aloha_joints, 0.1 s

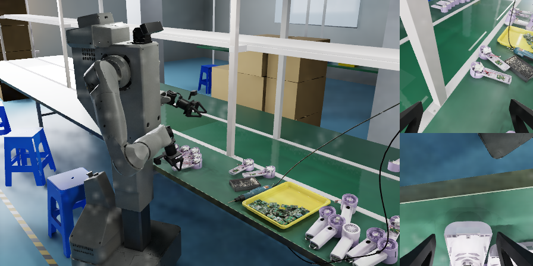R joints -42 -36 99 125 81 41 67, 236 49 33, 17 22 -96, -78 62 0, 61. L joints -55 1 16 -153 12 30 7, 298 283 270, 94 0 -35, 1 -100 3, 89. Camera 973 -1587 879, -33 88 -34, 94 35 0
[-0.956, 0.018, 0.273, -2.673, 0.218, 0.521, 0.114, 0.99, -0.734, -0.622, 1.731, 2.180, 1.408, 0.722, 1.175, 0.68]

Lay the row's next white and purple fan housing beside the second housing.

[-0.956, 0.018, 0.273, -2.673, 0.218, 0.521, 0.114, 0.99, -0.719, -0.622, 1.723, 2.178, 1.413, 0.730, 1.180, 0.69]
